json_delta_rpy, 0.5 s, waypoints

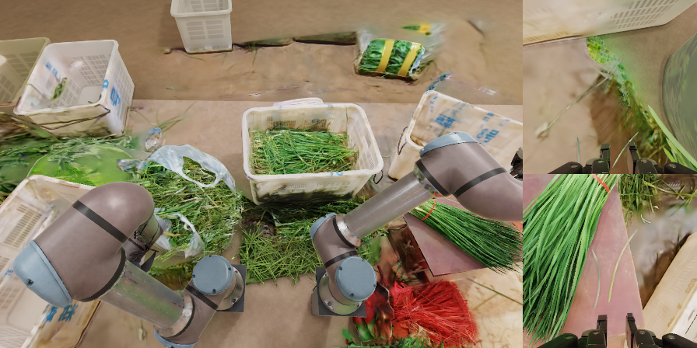R 400 -879 550, 0 0 -100, 100 0 0, 20. L 67 593 325, 0 0 -100, 91 -41 0, 19. Camera -174 49 1438, 54 3 -84, 3 -100 -1

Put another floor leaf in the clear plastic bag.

{"right": {"rotation": {"roll": 0.1, "pitch": 0.0, "yaw": -0.1}, "grip": 0.22}, "left": {"position": {"x": -82.9, "y": -10.0, "z": -180.3}}}
